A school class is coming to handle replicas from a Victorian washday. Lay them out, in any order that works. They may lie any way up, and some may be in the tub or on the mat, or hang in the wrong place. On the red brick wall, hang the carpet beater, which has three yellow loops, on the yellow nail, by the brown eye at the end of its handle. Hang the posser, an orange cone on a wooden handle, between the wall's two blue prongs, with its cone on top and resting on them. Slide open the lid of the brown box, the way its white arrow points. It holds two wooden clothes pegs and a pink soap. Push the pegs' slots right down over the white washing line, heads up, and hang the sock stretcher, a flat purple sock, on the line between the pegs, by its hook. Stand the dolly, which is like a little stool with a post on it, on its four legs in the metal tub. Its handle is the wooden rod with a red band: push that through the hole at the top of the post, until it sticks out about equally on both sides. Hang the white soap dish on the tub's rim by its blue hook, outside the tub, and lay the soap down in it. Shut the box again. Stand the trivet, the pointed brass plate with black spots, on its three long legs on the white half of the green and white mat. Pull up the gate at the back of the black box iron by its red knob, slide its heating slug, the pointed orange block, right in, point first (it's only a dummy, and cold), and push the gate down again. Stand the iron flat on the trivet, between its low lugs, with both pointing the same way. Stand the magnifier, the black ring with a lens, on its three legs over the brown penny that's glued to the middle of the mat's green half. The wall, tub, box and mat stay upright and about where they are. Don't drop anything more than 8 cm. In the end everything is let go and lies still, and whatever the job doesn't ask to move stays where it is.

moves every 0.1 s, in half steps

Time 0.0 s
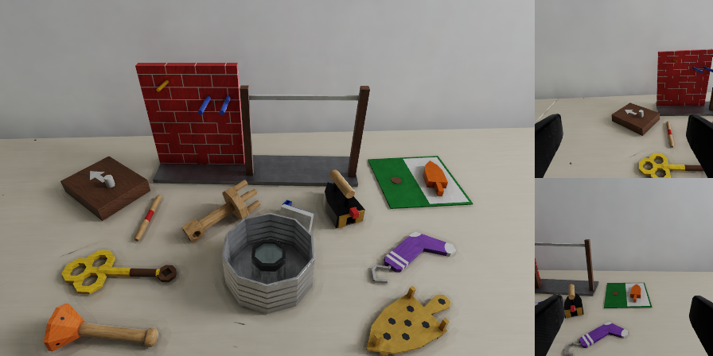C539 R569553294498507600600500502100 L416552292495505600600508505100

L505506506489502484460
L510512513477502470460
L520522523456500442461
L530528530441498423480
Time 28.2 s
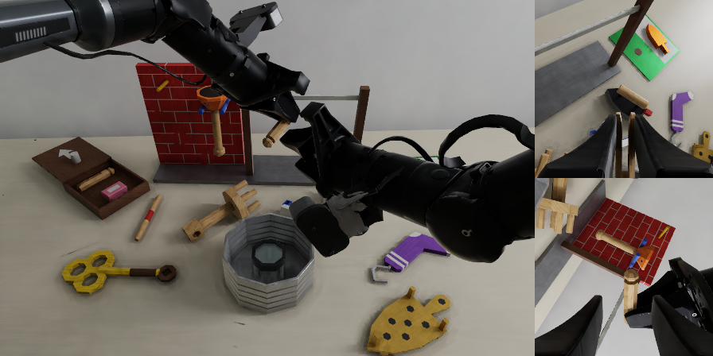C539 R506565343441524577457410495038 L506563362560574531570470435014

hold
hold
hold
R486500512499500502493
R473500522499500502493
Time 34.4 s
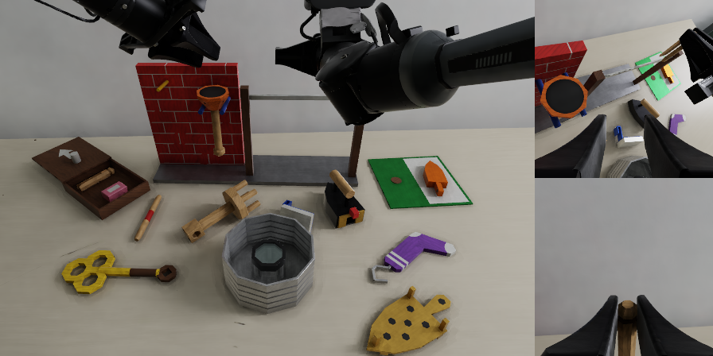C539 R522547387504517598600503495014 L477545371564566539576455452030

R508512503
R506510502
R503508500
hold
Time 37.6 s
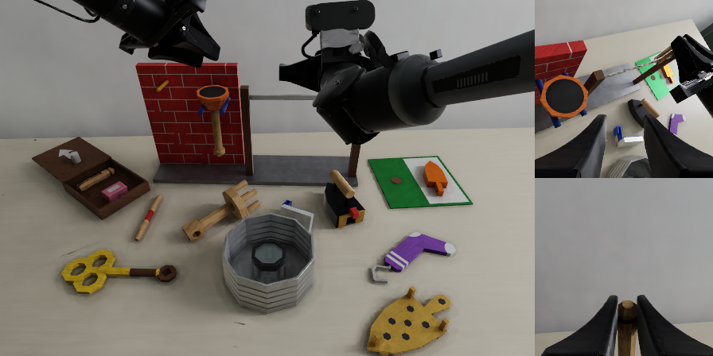C539 R524552388508516598600501492014 L477545371564566539576455452030

hold
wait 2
R497510500500502500490
R497520500
R499528502
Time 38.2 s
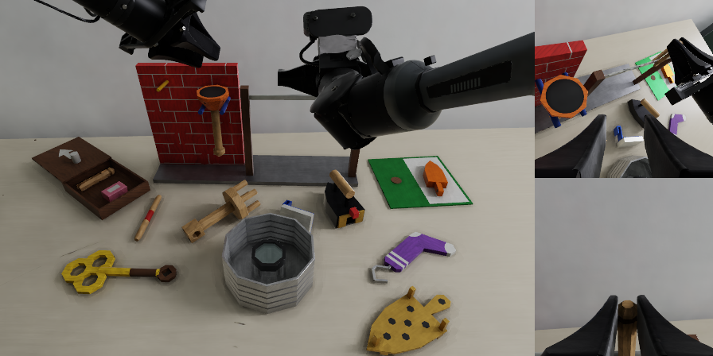C539 R524555388508517598600500492014 L477545371564566539576455452030

R500528500
R502514501
R500510500
R500508500
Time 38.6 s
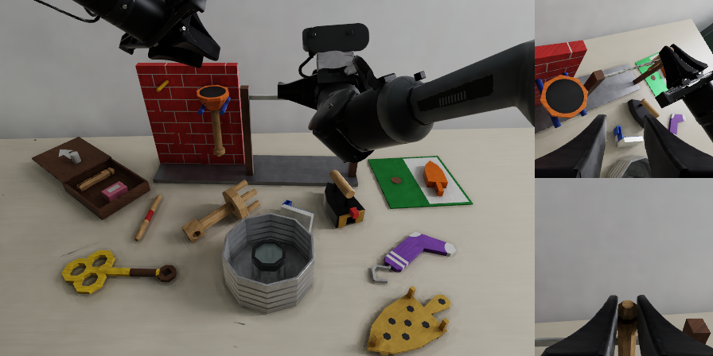C539 R524560388508518598600500492014 L477545371564566539576455452030

R500508500
R500506500
R500506500
R502506501
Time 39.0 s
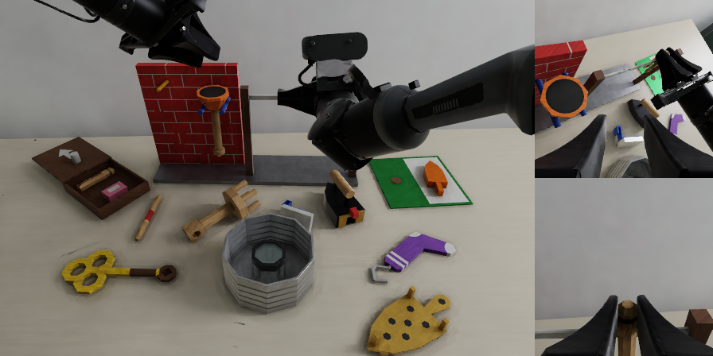C539 R523562388508517598600500492014 L477545371564566539576455452030

R503506500
R501502498
hold
hold
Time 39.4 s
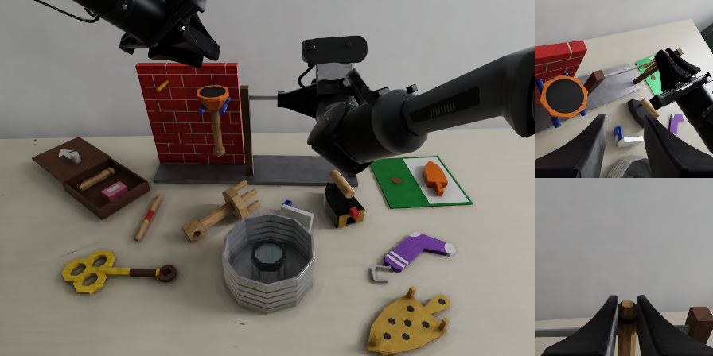C539 R523563388508516598600500492014 L477545371564566539576455452030

hold
hold
hold
R502500501500502500514 L500498500500500500506
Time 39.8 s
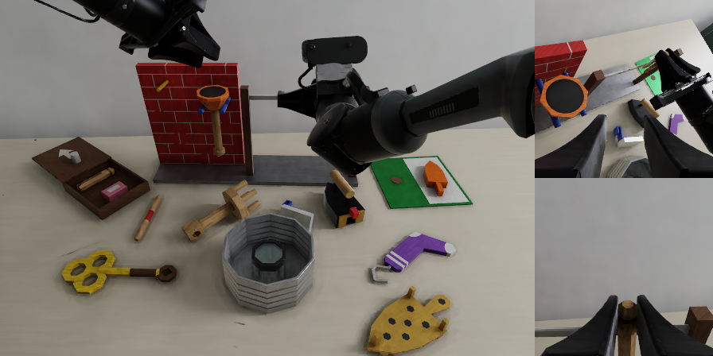C539 R524563388509516598600500491015 L477545371564566539576455452031

R500500500500500500513 L500500500500500500506
R500500500500500500510
hold
R500496500
R502496501
R499494494 L476510505502500507500
R498494489 L453520512506500515500
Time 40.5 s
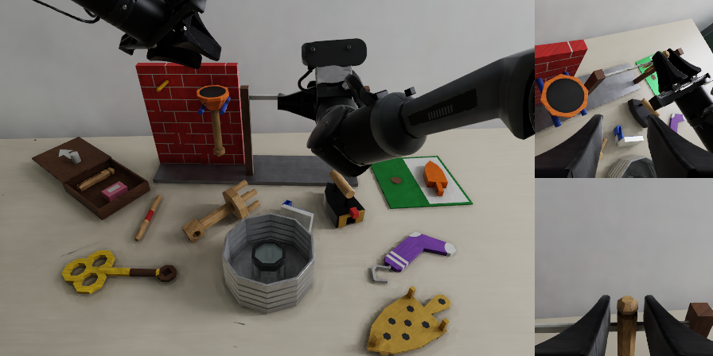C539 R524564387509517598600500491026 L477545371564567539576455453036

R499494482 L413542519511502526500
R498488479 L380558527514502535500
R498484479 L360572530514504541500
R500484477 L353578529513504542500
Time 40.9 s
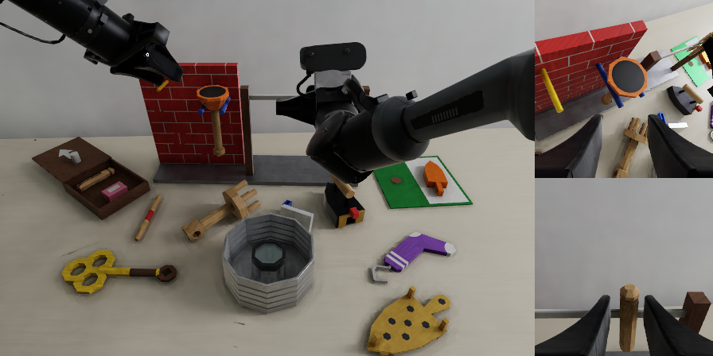C539 R523564384508517598600499492026 L462553374554573541581468450036

R501486476 L351586525510506543500
R500486473 L350594522506506542500
R500486473 L354606515502508541500
R500486473 L354614508497510540500
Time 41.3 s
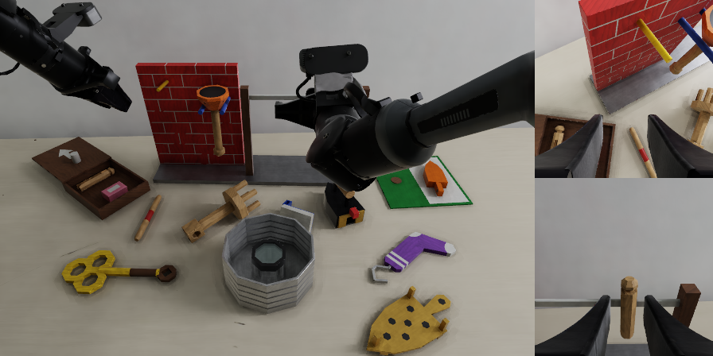C539 R522563380508517598600499492026 L435568378537582544584491446036

R501486476 L357618497494512538500
R501488476 L359620491492514537500
R503488480 L375614486490514533500
R502488481 L393608482488514529500
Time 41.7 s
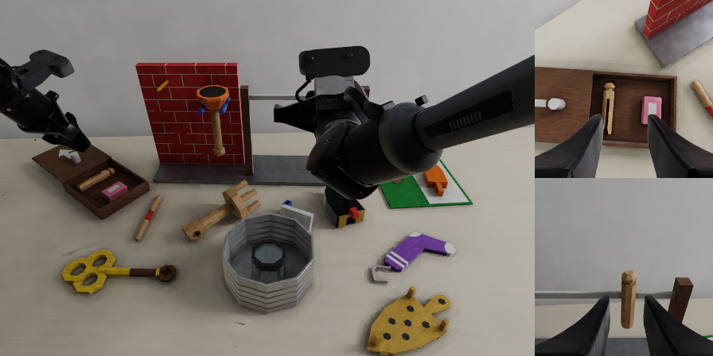C539 R522562376508517598600499492026 L416583377526588540581502442036

R504488485 L432586487490510520500
R502490487 L462568494490508513500
R502490491 L482544497494506508500
R502492494 L491526498496504505500
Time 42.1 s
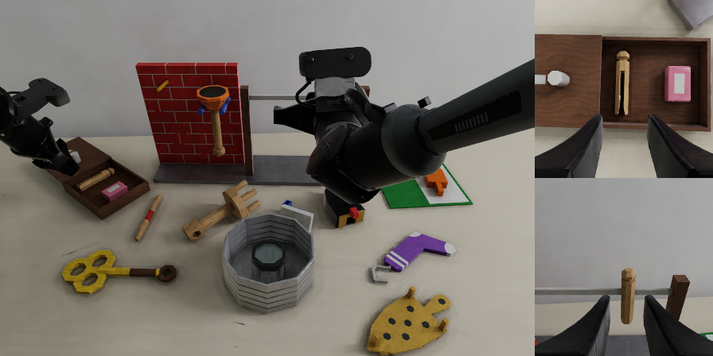C539 R522562374508517598600499492026 L408594375521592534579505439036

R502492497 L493512500
R504492498 L494508501
R504490498 L496508499
R504492498 L496510499
R503492500 L496508499
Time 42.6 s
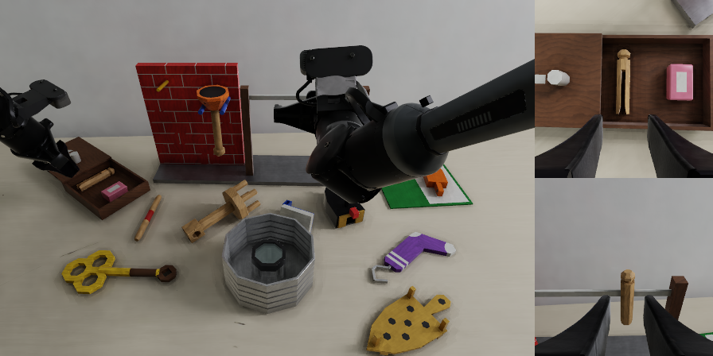C539 R522561374508516598600499492026 L407595375521592534578506438036

R503496500 L497506500
hold
hold
hold
hold
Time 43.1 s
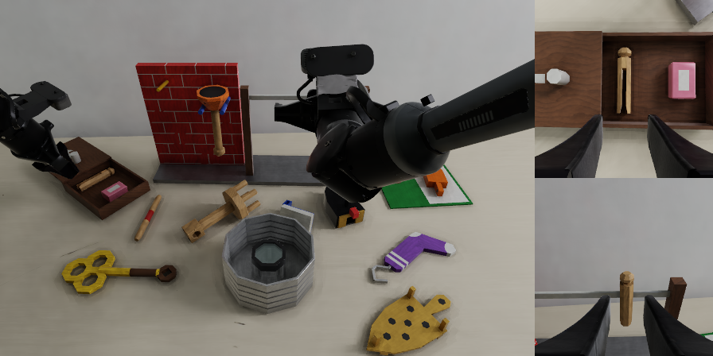C539 R522561374509516598600500491026 L407596375520592534578506438036

L507512510497500500485
L514526521495500504485
L516546522492500501492
L524562518487500500500
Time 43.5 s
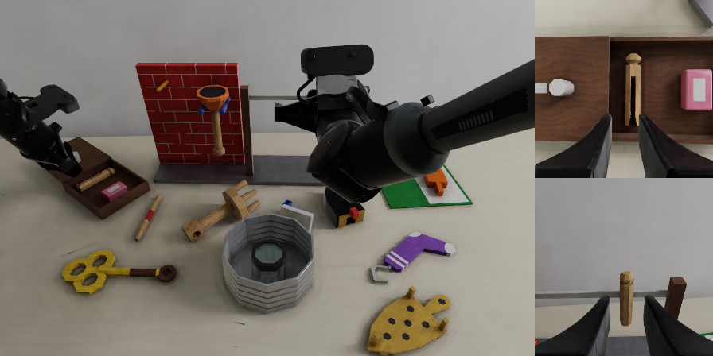C539 R522561374509516598600500491026 L407601379518593533578507437021

L523560510487500498500
L518550506490498497500
L513528500492498497500
L508510499
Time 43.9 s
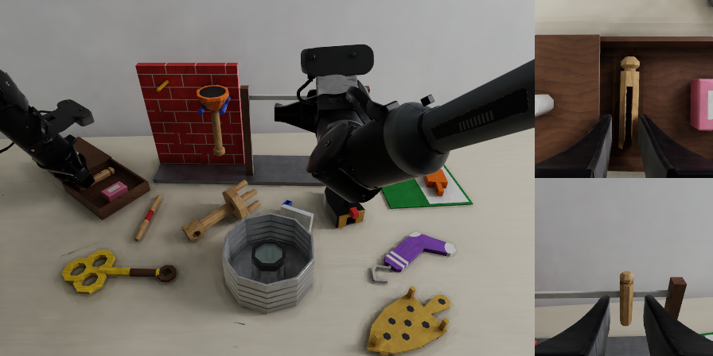C539 R522561374509516598600500491026 L409607381519594530578504437021

L506508495
L508502493
L506500495
L506500495
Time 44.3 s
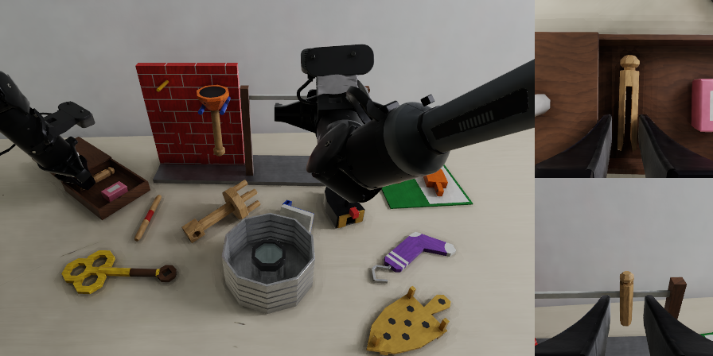C539 R522561374509516598600500491026 L409608381519594529578504437021

L506500495
L505500496
hold
hold
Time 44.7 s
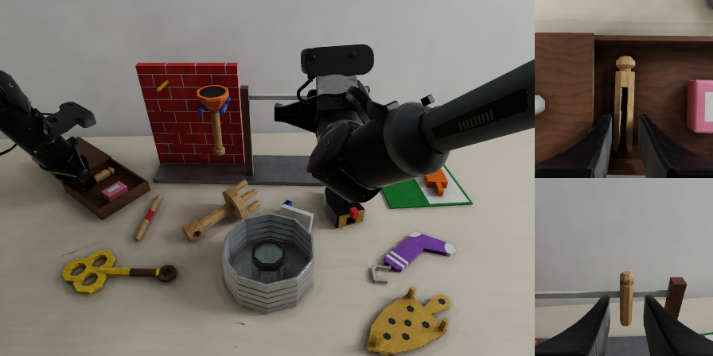C539 R522561374509516598600500491026 L410608380519594528578503438021

hold
hold
R500500500500500500511 L498500499500500500479
R500500500500500500511 L500500500500500500479
R499500502500500500506 L500500500500500500486
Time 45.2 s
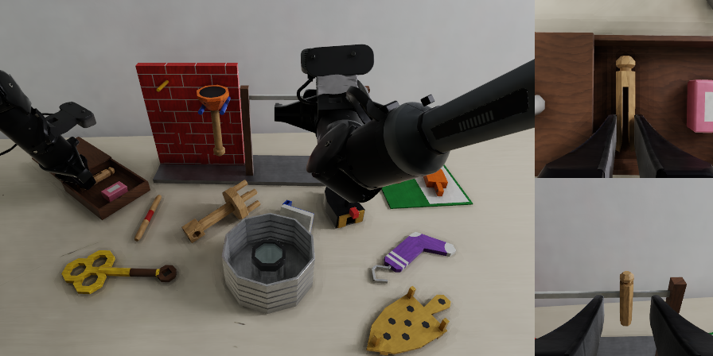C539 R522561374509516598600500491036 L410608380519594528578503438014

L498500499500500500486
L500500500500500500486
hold
R496500499495496506500 L498476499502502501490
R492500497492492514500 L497454500504504501490
R486500492485488524500 L530430490506504495490
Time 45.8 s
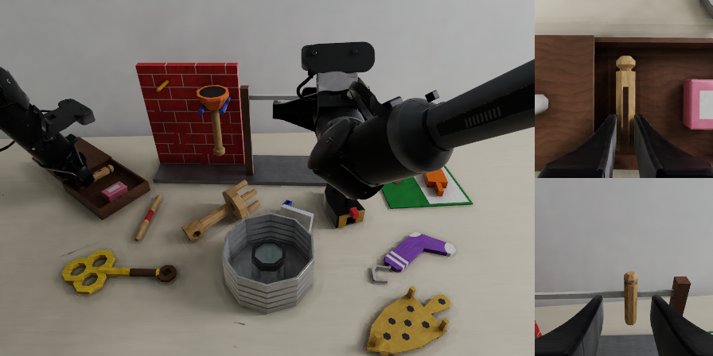C539 R521560374507517598600503493037 L410607380519594528578503437014

R486502492480486530500 L564416481510506487490
R482502484474484538500 L608418466507506478490
R480500477469480544500 L641424456506506472490
R474498465465478549500 L655430451504504468490
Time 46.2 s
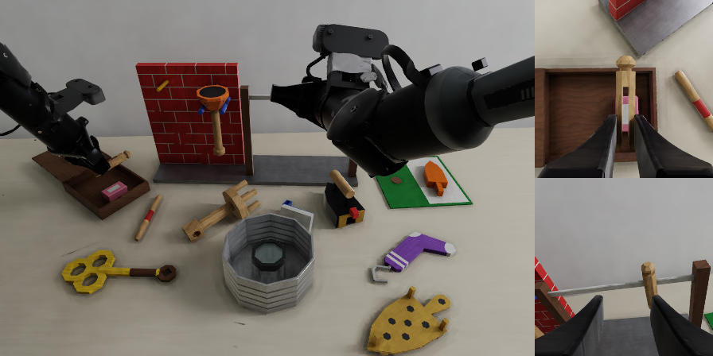C539 R517559371491531595597526500037 L427593373530591528575495434014

R471494456463478552500 L654430448504502465490
R465490444460476553500 L651430449502500461490
R464486435459474552500 L648428446500498460490
R465484424455474549500 L648426446498498459490
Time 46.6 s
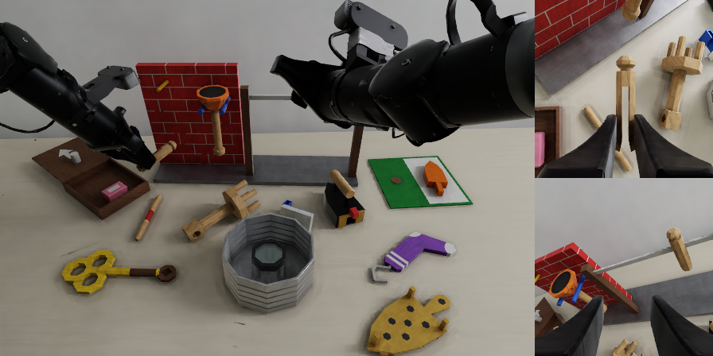C539 R512555363472542586586551503037 L449584363546585526572482433014

R467480415455474546500 L648424444498496456490
R471480418458476539500 L648420444497496455490
R475482424462480534500 L645418444495496454490
R479492442469484524500 L630422447494496458490
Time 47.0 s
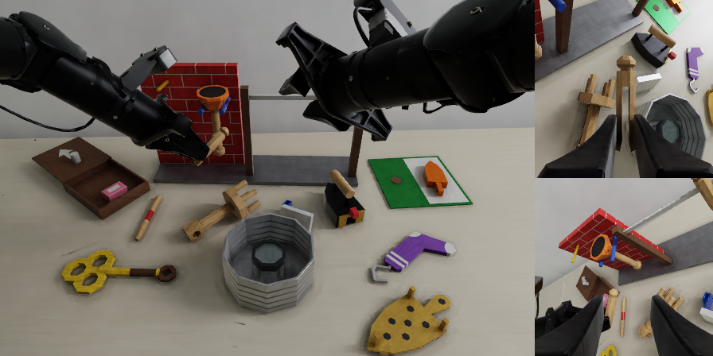C539 R507550349449550570568573498037 L477571351566571522564461434014

R481500456477486518500 L612426451493496460490
R483508480486490509500 L581440466494496468490
R485512496491494506500 L558454476495496476490
R492510504 L532470491498496486490
